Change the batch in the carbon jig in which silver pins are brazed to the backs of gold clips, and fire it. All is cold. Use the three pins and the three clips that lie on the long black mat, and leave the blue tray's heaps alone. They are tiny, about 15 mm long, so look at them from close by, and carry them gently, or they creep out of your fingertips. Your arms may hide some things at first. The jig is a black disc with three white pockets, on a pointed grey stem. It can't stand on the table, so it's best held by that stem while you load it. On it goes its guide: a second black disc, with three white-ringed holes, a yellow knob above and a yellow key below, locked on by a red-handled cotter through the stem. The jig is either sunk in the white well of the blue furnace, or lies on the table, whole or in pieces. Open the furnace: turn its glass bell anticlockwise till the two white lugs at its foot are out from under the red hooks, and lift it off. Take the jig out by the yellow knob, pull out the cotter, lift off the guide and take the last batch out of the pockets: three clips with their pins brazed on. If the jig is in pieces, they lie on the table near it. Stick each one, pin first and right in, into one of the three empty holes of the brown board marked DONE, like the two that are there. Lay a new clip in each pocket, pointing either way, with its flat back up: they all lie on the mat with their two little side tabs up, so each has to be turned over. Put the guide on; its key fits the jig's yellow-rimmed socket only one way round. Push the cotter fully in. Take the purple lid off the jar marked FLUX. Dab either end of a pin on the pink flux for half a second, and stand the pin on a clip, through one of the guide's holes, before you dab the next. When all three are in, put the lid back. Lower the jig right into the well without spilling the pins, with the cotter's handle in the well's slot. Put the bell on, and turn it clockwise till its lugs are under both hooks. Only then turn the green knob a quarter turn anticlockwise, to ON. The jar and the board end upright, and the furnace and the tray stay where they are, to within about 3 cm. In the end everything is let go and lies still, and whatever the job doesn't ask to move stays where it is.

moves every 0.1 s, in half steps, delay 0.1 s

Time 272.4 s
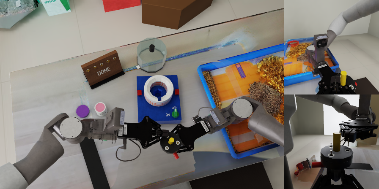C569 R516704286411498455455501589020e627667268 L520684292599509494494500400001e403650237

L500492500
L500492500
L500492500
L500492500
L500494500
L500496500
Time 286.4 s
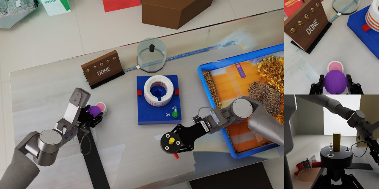C569 R516704286411498455455501589020e627667268 L458728325537570560585500448049e395652220

L519502530
L514502523
L506506513
L503510509
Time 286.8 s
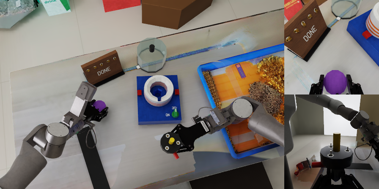C569 R516704286411498455455501589020e627667268 L462729330537570560585500448049e397653225

L499508504
L500508502
L500510502
L500512502
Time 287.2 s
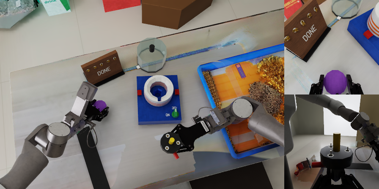C569 R516704286411498455455501589020e627667268 L462731330537570561585500448049e398654226

L500514502
L500508502500500500521
L500502502500500500521
L500498502500500500518
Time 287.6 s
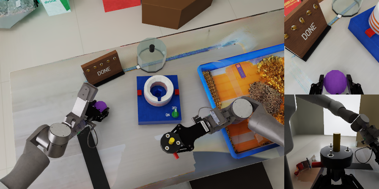C569 R516704286411498455455501589020e627667268 L462733330537570561585500448057e398655226

hold
hold
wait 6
R496500513500508500490 L500480500
R493500529500516500490 L500460500
